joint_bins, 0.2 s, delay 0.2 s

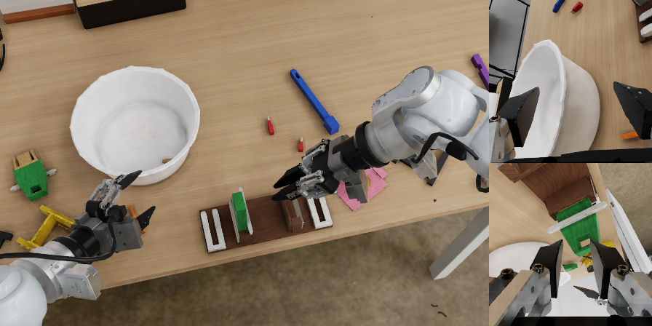R joints 41 45 -85 82 -97 32 44, 552 -69 125, 10 70 -70, -88 39 28, 26. L joints -35 -30 94 -94 -27 -12 2, 616 141 97, 62 -65 -43, -63 -9 -77, 71. Camera 181 80 1010, 44 -11 -89, -24 -97 0

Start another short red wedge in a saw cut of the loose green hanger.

123 120 125 131 159 127 115 66 130 131 120 121 88 158 114 175
